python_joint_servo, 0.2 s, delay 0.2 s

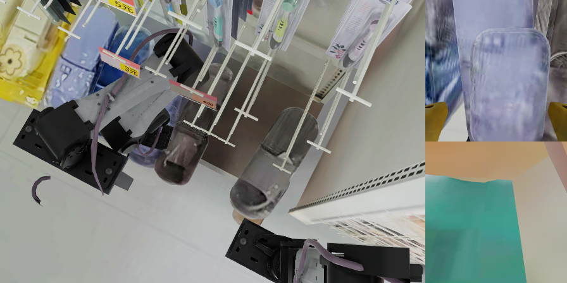R joints -65 91 94 -59 -47 -47, 267 -514 797, 83 -2 -56, -4 -100 -2, 94. L joints -24 197 45 78 -12 -31, 156 200 146, 34 8 -94, 15 -99 -3, 94. Camera -11 -84 1477, 16 8 -98, 46 -89 0
right.servo_j([-1.135, 1.593, 1.634, -1.035, -0.828, -0.819])
right.gripper.move(0.094)
left.servo_j([-0.417, 3.431, 0.791, 1.355, -0.204, -0.537])
left.gripper.move(0.094)

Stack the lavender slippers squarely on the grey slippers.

left.servo_j([-0.348, 3.460, 0.847, 1.335, -0.166, -0.493])
